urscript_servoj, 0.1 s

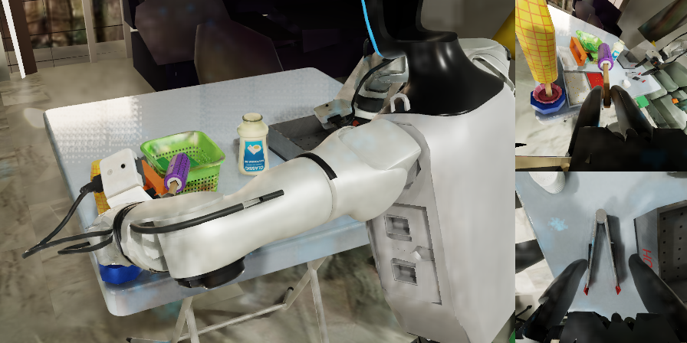R joints -50 -83 43 -6 31 53 53, 255 -256 55, 13 17 -98, 81 -58 1, 67. L joints -36 91 -47 -3 -96 4 -42, 288 161 138, 48 -81 -35, -67 -59 44, 9. Camera -261 594 571, 58 -66 -48, -75 -66 0
servoj([-0.8780, -1.4465, 0.7461, -0.1064, 0.5352, 0.9237, 0.9291]) # right
rq_move(37) # right
servoj([-0.6199, 1.5956, -0.8153, -0.0448, -1.6714, 0.0728, -0.7356]) # left
rq_move(226) # left

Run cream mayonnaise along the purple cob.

servoj([-0.7169, -1.5066, 0.5533, -0.1131, 0.7528, 0.7806, 0.7817]) # right
rq_move(33) # right
rq_move(255) # left
